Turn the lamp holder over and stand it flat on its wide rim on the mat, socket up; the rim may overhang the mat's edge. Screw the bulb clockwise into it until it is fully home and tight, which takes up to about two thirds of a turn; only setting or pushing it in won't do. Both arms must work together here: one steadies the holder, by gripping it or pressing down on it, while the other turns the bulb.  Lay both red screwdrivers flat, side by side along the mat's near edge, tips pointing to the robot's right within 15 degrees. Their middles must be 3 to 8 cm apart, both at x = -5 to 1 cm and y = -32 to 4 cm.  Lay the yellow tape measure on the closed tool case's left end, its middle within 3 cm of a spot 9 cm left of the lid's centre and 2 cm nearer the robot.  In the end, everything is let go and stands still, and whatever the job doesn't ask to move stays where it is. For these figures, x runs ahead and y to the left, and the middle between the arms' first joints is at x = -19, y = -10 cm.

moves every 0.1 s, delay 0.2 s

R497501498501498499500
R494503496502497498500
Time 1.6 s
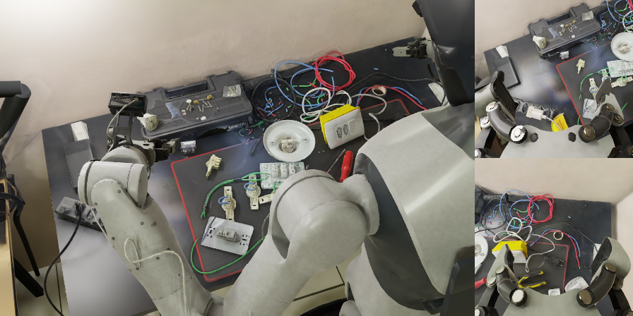C556 R608723485465560572590502543121e683730403 L451715408505556583600502493121e488723305

R486507491504493495500e514488502
R479510488505489493500e518484504
R476513485507486490488
R473514483508485490488
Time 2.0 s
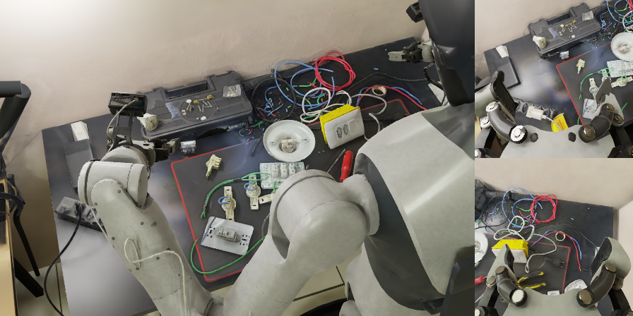C556 R603725483461558571586495551121e684729403 L451715408505556583600502493121e488723305

R471516480507485490482
R472516479507485490488
R483509487505491494493e504493505
R483510487505491495488e503494505
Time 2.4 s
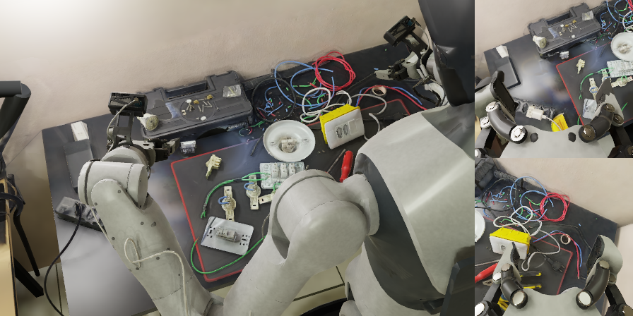C556 R591731475454556569570476567101e687726405 L451715408505556583600502493121e488723305

R478512485507487492489
R483510486504490494493
R483510487504491495488
R477513483507488492489
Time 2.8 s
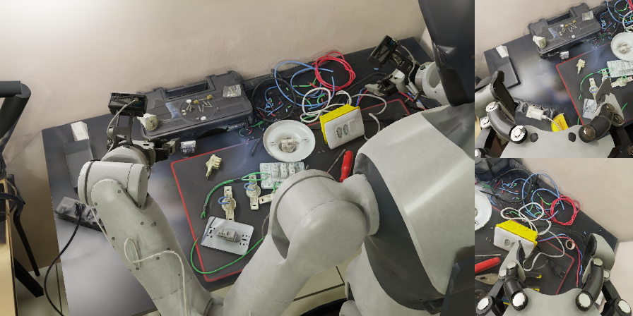C556 R585735470450556566559466573090e687726406 L451715408505556583600502493121e488723305

R482511486504491494493
R483509486504490495488
R481511484507487492489
R479514481508485490485
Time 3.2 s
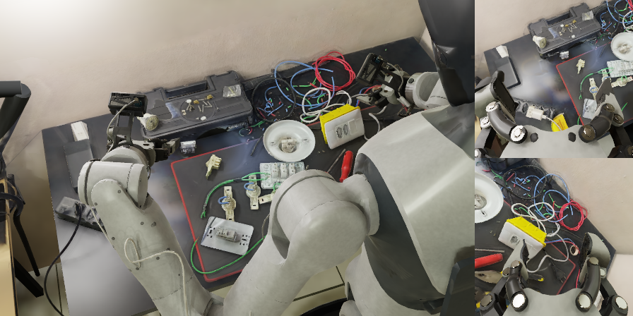C556 R577739464445556563542453578073e685726407 L451715408505556583600502493121e488723305

R480512482508485491490
R483511483508485491491
R485511483507485491495
R486511483507485491494
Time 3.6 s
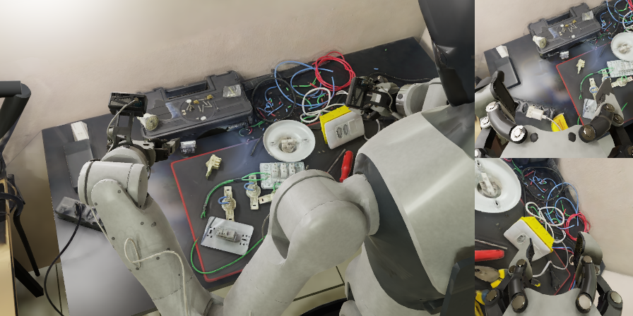C556 R570744458441556557520441578060e683726409 L451715408505556583600502493121e488723305

R486511484508485490495
R486512483508485490493
R487512483508485491495
R488513482508484491494
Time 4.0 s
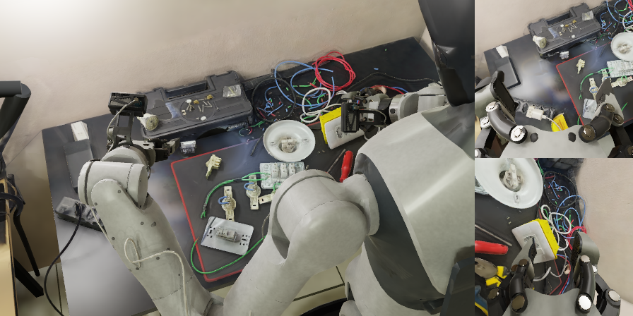C556 R565748451437559550494432573053e682726412 L451715408505556583600502493121e488723305

R489514483508484491500
R490514483508485491494
R491514483508485490495
R492513483507486491493
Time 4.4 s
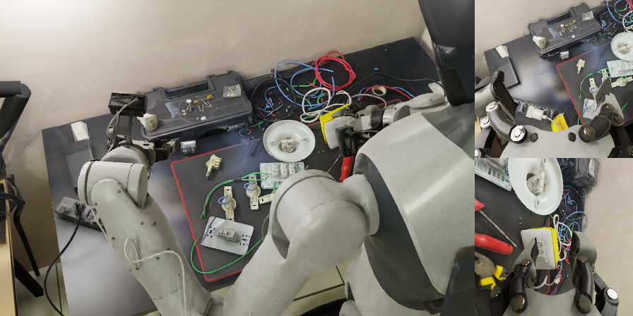C556 R560755443435563542466426558046e679725415 L451715408505556583600502493121e488723305

R493511487506488493495
R495509490505490494500
R496508492504492495500
R496506493504494496500
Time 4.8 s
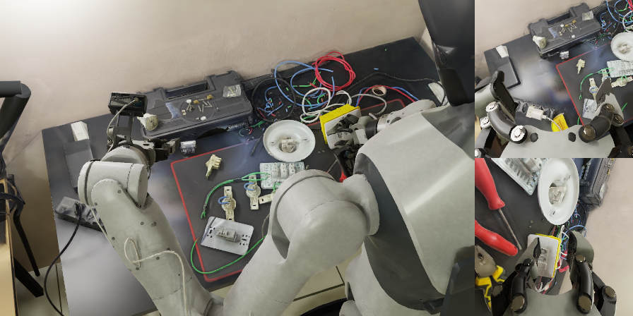C556 R558759438435567538451426547040e677724417 L451715408505556583600502493121e488723305

R497505494503495497500
R498505495502495497500
R498505496502496497500
R498504496502496498492
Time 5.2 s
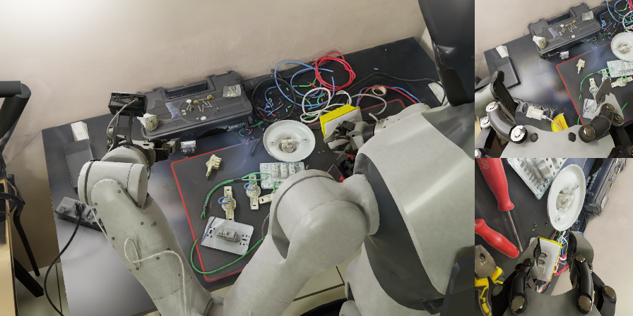C556 R557761436436568535444427539040e676724418 L451715408505556583600502493121e488723305

R498504495502496498492
R499503497502497498495
R499502499e498494507
Re499494506
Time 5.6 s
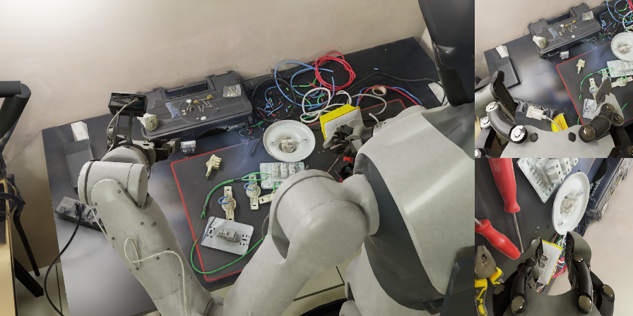C556 R556763434436569534440428534033e675724419 L451715408505556583600502493121e488723305

hold
hold
hold
hold
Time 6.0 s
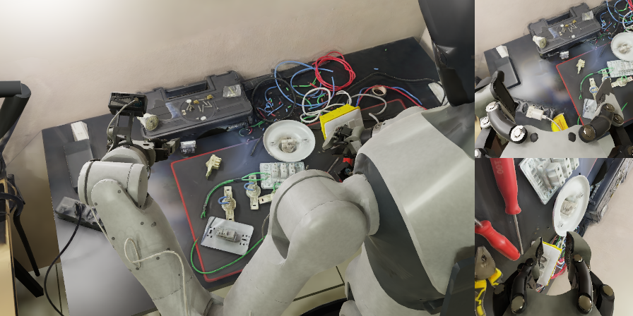C556 R556763434436569534440428534033e674723420 L451715408505556583600502493121e488723304

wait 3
R498502501
R495505503
R488511505 Le496486485
R483516507 Le495482481
R481519509 L500502498
R480520509
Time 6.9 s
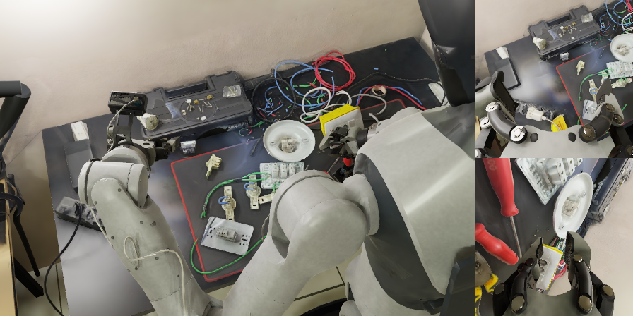C556 R552768437437569534440428534033e671724421 L451715408505557582600502493121e487720301

R483516507 Le496485486
R486512505 Le495481483
R490507503 L500502499
R494504501
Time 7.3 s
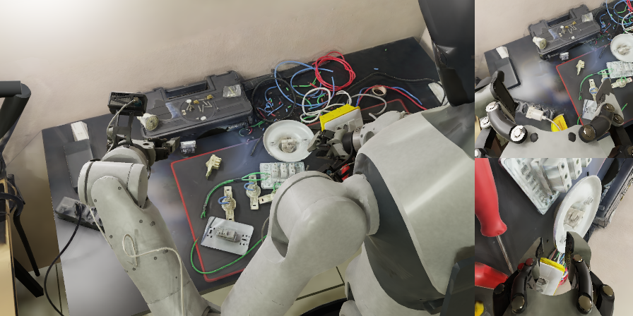C556 R547774441437569534440428534033e666726422 L451715408504556582600502493121e486718299

R496501499500499500467
R497500499500499500467
R498499498500499500480
R499499498500500500492
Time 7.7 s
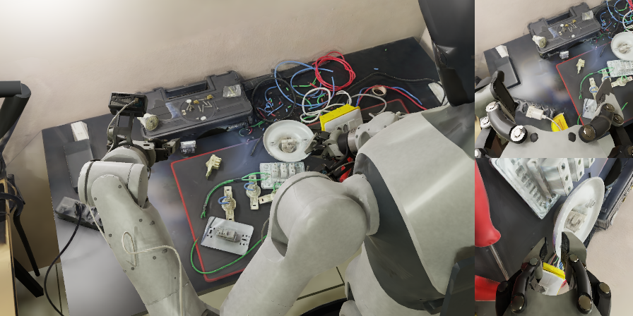C556 R546775441437569534439428534009e665726422 L451715408505556582600502493121e486716297

R499499498500500500492
R498499498499499501492
R499499498
hold
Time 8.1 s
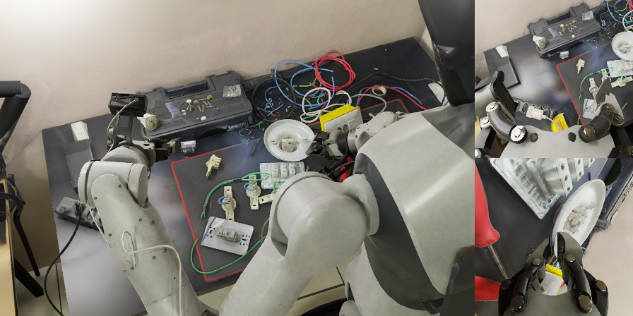C556 R545775441436570533439428534009e664726422 L451715408505556582600502493121e486715297

R500497501
R500494501
R499487500 Le498492494
R498480501499500501492 Le498491493
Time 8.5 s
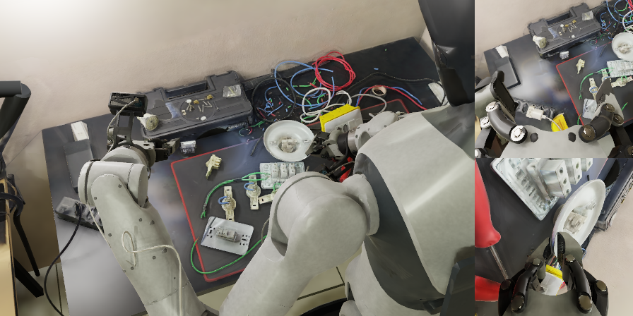C556 R545774440436570533439428534009e664726422 L451715408505556582600502493121e486715296

R495476500495500503492 L500502499
R492475500492500505492
R489479500488500507492e501492508
R487483499484500509492e501492507
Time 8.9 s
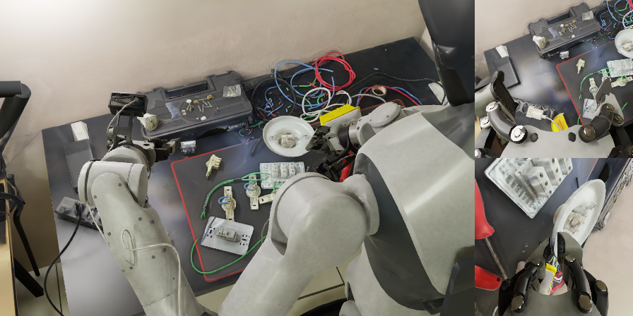C556 R543766439433570526443429541009e664725424 L451715408504556583600502493121e485713295

R488486501484500509492
R488487502484500509492
R487487501483501509492
R486487501483501509492
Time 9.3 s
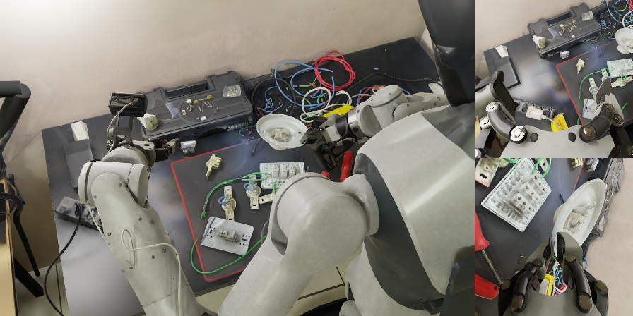C556 R538761438425566511450433555009e664724425 L451715408505556582600502493121e485713295

R485486498482500509492 L502500501
R486487498482500509492 L504500502500501500500
R486487498483500509492 L511501505500504500500e498495498
R486487498483500509492 L518503507500506500500e497495499
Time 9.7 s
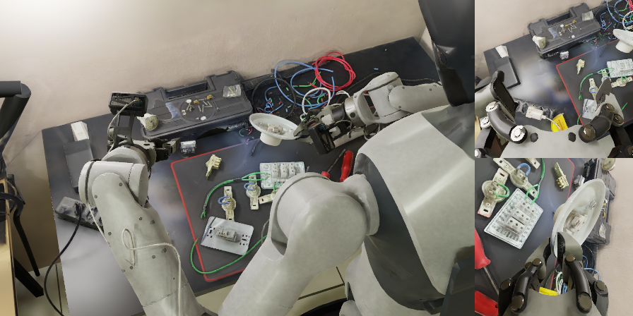C556 R533755437418556496458444571009e663724425 L451715408505556583600502493121e485712295

R486486498482500510492 L525505510499508500495
R486486498482500510492 L529505512499509499495
R487487498482500509492 L531505513500509499490
R486487498482500509492 L531505513500509500493
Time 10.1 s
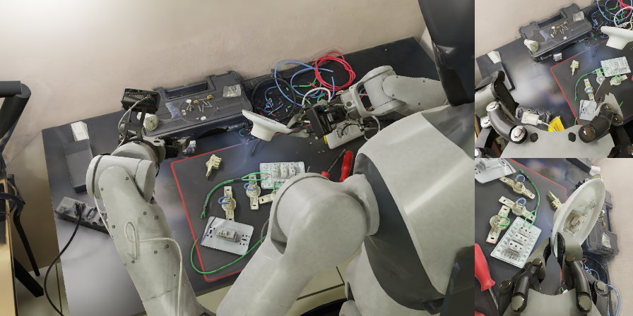C556 R527750436411542484465458584009e659727424 L460716412513557581599502484117e484711295

R486487499482500509492 L531505512499509500490
R486486498482500509492 L531504512499509500493
R486485498483500509492 L531504513500509499489
R486486498482500510492 L531504513500510499493
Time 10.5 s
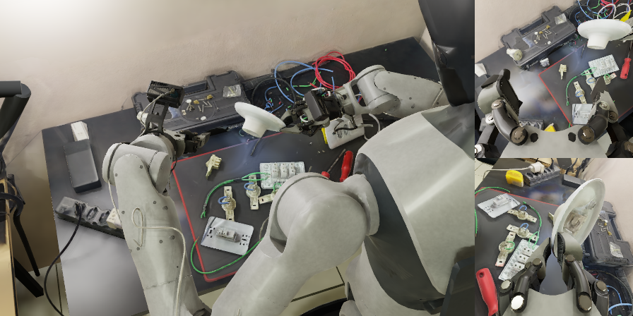C556 R521743435406523474469479593009e654730422 L473718417524557579596501471104e481710297

R487486498482500510492 L529504512500509500490
R489489499485500508492e489502499 L526503510500508500493
R491491499489500506492e493499502 L519503507500506500495
R491491500489500506492 L515502506500504500493
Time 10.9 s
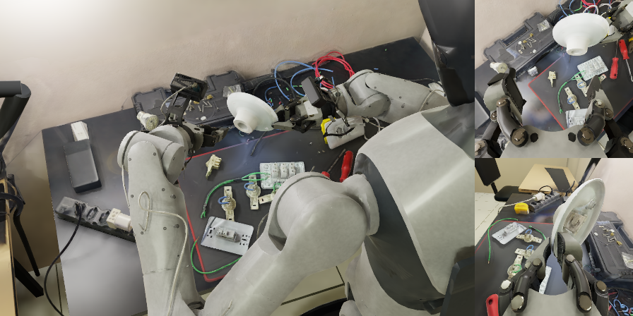C556 R517739434405507471471495595009e650731421 L483719421532557576592501461093e478708300

R491489500488500507492 L513502505499504500493
R492490499489500506492 L512502505499504500500
R493492499491500505492 L507501503500502499495
R494492499492500504492 L503501501
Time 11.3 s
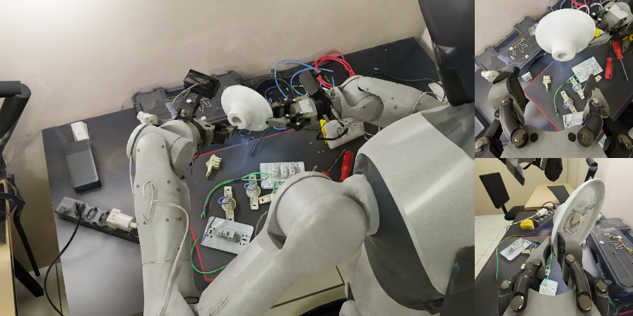C556 R513735434404495471471507595009e646732420 L488720423536557574590500456086e476707301

R495494500493500504492 L502500501
R496495500494500504492e496497503 L502500501
R497495500495500503492e498496504 L502500501
R497496500496500502492
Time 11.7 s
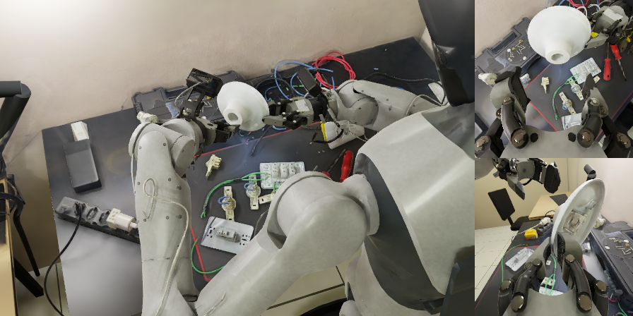C556 R511733434405487472470515594009e644733419 L489720424537557574590500456083e475706302

R497495502495500503492
R497496500496500503492
R498497500
hold
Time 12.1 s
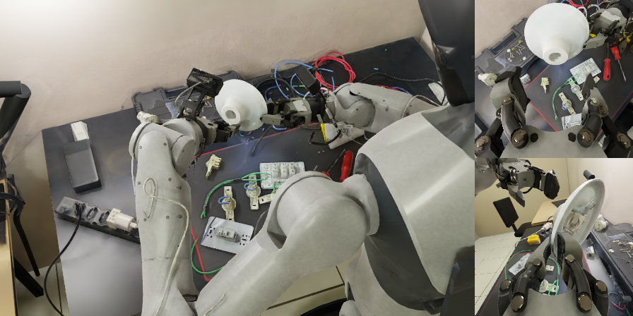C556 R510732434405483472469519593009e643733420 L489720424537557574590500456083e475706302

R500498501
hold
hold
hold
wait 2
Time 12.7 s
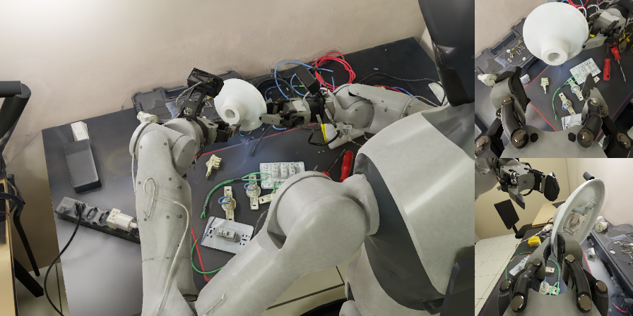C556 R510731434406482472469520593009e642733419 L489720424537557574590500455083e475706302

hold
L501502503500501501500
L503505506
L506510512498502500500
L509514518497502500500
L510517521497502501500
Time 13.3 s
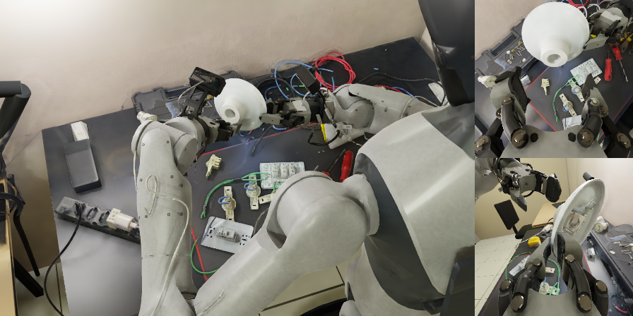C556 R510731434406482473469520593009e642733420 L491722427538557573589500454083e473705305

Re502495506 L512518521498503500500
Re503494507 L510515517
L507512513498501501500
L504507508499500501460
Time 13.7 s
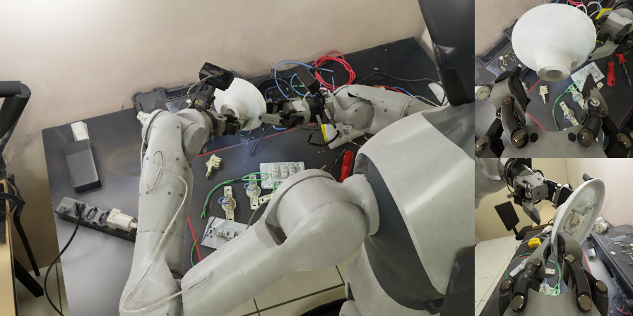C556 R510731434406482473469520593009e642732420 L495728435540559570588499452083e467700311

L502504505500500500460
L501502502500500499460
L501501501500500500460
L500500500500500500460
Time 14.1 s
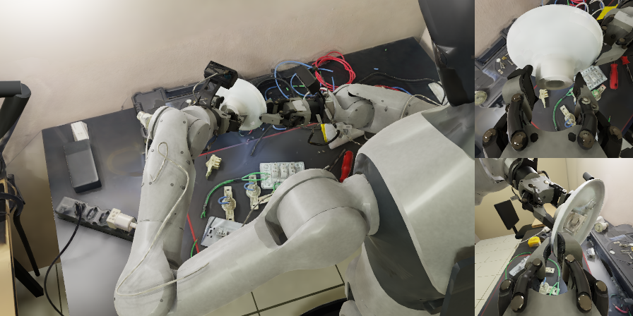C556 R510731434405482473469520593009e643732421 L496730437539560570587499452055e466699314

L500500500500500500460
R500500499500500500526
R500500499500500500526
R500500500500500500521
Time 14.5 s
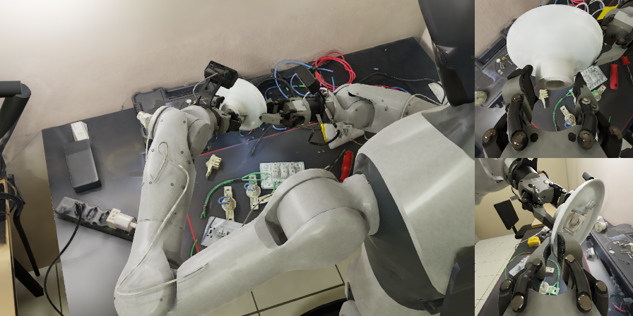C556 R510731434405482473469520593013e643731421 L496730437539560570588499452055e466699314

R500501501500500500505
hold
hold
hold
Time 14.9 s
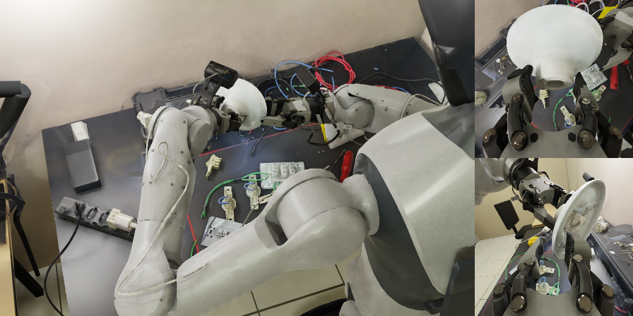C556 R510731434406482473469520593034e643731421 L496730437539560570588499452055e466699314

R501500500
R502501501
R511502503
R517503506
R514504506e514495505
R512503505e512495505
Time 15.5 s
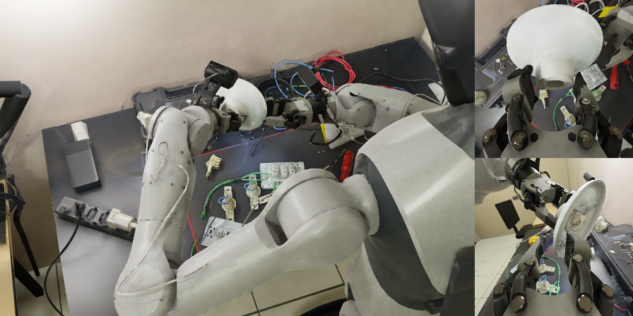C556 R513732435406482472469519593034e645731422 L496730437539560570587499452055e466699314

R512503503
R512502504
R510502503
R508502503
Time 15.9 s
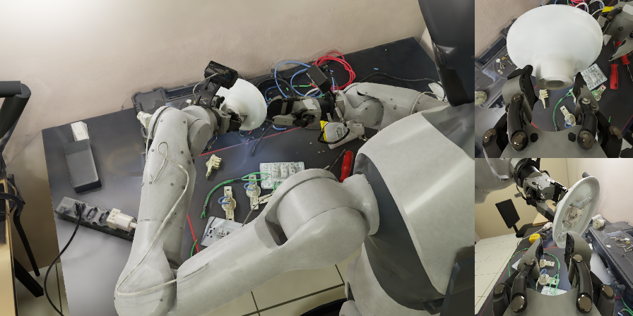C556 R517733436406482472469519593034e649730423 L496730437539560570587499452055e466699314

R507502503
R504501502e505495505
R504501501e505494505
R505501501
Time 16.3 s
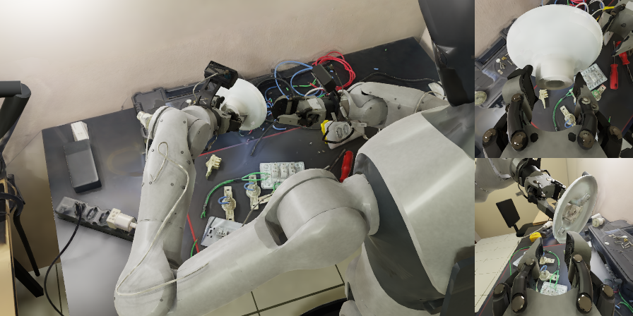C556 R520733437406482472469520593034e652729423 L496730437539560570587499452055e466699314

R506501503
R505501503
R503500501
R501500501
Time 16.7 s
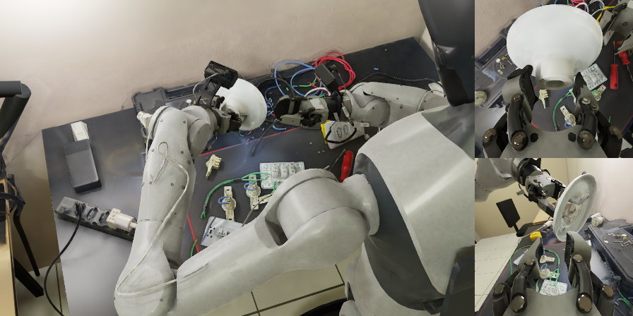C556 R521733437406482472469519593034e653728424 L496730437539560570587499452055e466699314

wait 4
R502501500501501498500
R503503500503501497500
R508506500508502495500 L500500500
R510509500511504492500 L501501500499500500490
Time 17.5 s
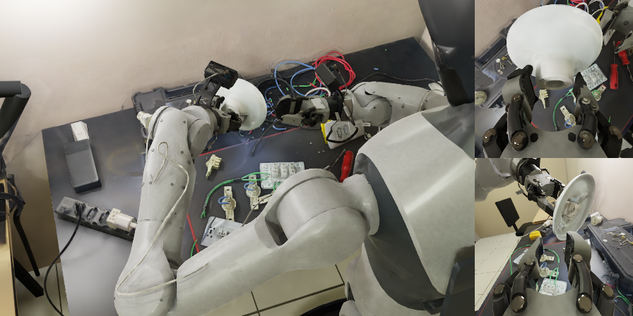C556 R522734437405484473470519594034e655727424 L496730437539560570587499452055e466699314

R513510500514504490500 L505503500495498500490
R515510499515504489500 L508506501492495500490
R516510501516505489494 L515507501488494500490
R516511500516504489494 L519509502485493500490
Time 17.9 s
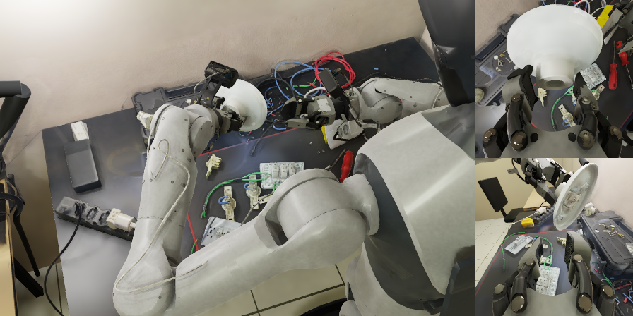C556 R526738437403502477478504597034e662725425 L497732437536565567589496456055e465699318

R516511500515504489493 L521508504484492501490
R516511500515505489500 L522508505484492500490
R515510499516505488495 L523507505485492500490
R515510499516504488500 L522508506485492500490
